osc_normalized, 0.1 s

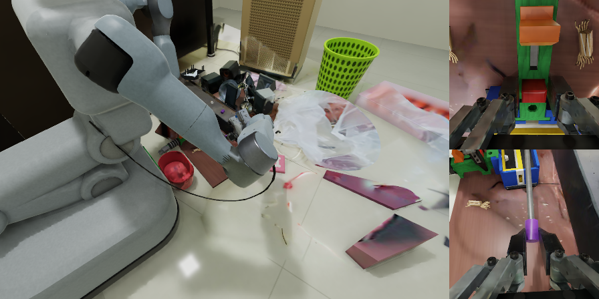R 418 -55 123, 2 68 -73, 100 -2 1, 15. L 318 169 33, 17 1 -99, -6 100 0, 26. Camera -97 -660 893, 43 53 -74, 77 -63 0

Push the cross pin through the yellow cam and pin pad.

[0.001, 0.015, -0.012, -0.004, 0.000, 0.022, 1.00, 0.000, 0.000, 0.000, 0.000, 0.000, 0.000, 1.00]
